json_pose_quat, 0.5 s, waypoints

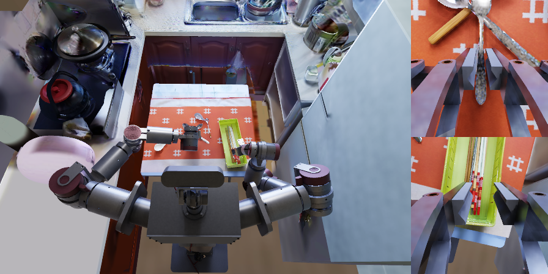R 333 -219 131, 44 -2 -90, 26 -95 15, 27. L 450 32 18, 35 0 -94, 3 -100 1, 12. Camera -200 -30 1222, 49 0 -87, 1 -100 1
{"right": {"position": [0.333, -0.219, 0.131], "rotation": [0.043, 0.963, 0.144, 0.222], "gripper": 0.027}, "left": {"position": [0.450, 0.032, 0.018], "rotation": [0.002, 0.984, 0.016, 0.179], "gripper": 0.012}}

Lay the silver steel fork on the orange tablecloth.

{"right": {"position": [0.333, -0.220, 0.130], "rotation": [0.043, 0.964, 0.144, 0.220], "gripper": 0.028}, "left": {"position": [0.453, 0.034, 0.030], "rotation": [0.000, 0.984, 0.017, 0.177], "gripper": 0.000}}
